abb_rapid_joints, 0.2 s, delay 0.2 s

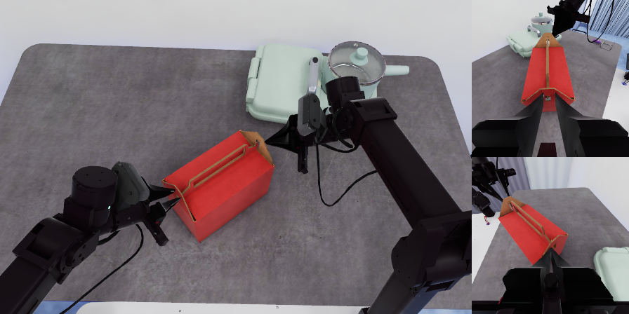R joints 10 105 93 -53 -51 -62, 390 -104 199, 11 82 -56, 99 -13 0, 0. L joints -24 61 50 -27 25 18, 262 104 200, 48 -67 -57, -81 -58 0, 20. Camera 0 2 850, 48 -4 -88, -2 -100 3
T_ROB_R: MoveAbsJ [9.9,105.1,93.1,-53.5,-51.4,-62.3], vmax, fine, tool0;
T_ROB_R: g_MoveTo 0.0;
T_ROB_L: MoveAbsJ [-24.1,60.8,50.0,-26.9,24.6,17.5], vmax, fine, tool0;
T_ROB_L: g_MoveTo 20.5;

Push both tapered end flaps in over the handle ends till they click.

T_ROB_R: MoveAbsJ [12.6,102.1,88.0,-47.7,-49.5,-57.3], vmax, fine, tool0;
T_ROB_L: MoveAbsJ [-26.5,64.2,51.2,-24.6,21.4,15.6], vmax, fine, tool0;
T_ROB_L: g_MoveTo 21.1;
